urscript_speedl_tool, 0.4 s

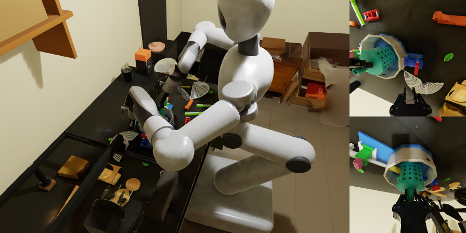R -109 848 941, -49 86 -13, 25 0 -97, 22. L -219 857 815, -20 93 31, -19 27 -94, 22. Camera 976, 0 69 72, 100 0 0

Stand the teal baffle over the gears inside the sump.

speedl(in_tool([0.008, -0.001, 0.012, 0.00, 0.00, 0.00]), a=5) # right
rq_move(255) # right
speedl(in_tool([0.000, 0.000, 0.000, 0.00, 0.00, 0.00]), a=5) # left
rq_move(168) # left
